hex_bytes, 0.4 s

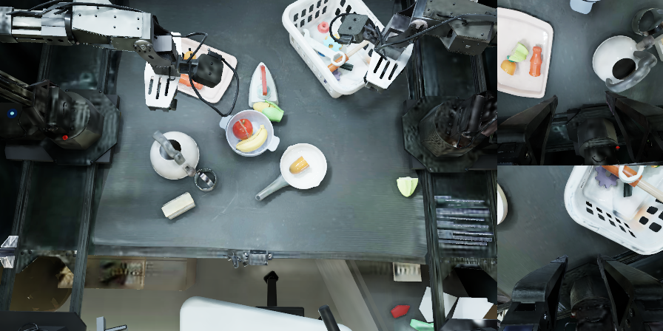R 283 693 354, 0 100 1, 49 -1 87, 36. L -163 682 319, 1 100 1, -11 1 -99, 61. Camera 870, 0 97 22, 100 0 0

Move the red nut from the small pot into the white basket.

done
